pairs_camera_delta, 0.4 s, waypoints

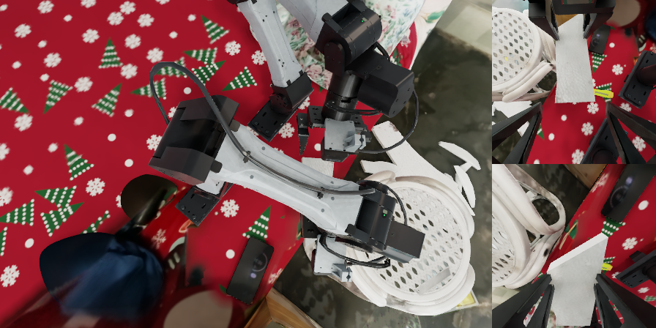R 159 124 585, 2 21 98, -100 -2 2, 55. L 169 -29 581, -6 73 68, -100 -9 2, 92. Camera 1110, 0 -24 -97

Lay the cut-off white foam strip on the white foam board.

R: position x=+1 y=-3 z=+5 rotation rx=+1.2 ry=-0.8 rz=+2.7 grip=-5 | L: position x=+0 y=+3 z=+4 rotation rx=-0.6 ry=-0.7 rz=-0.7 grip=-1
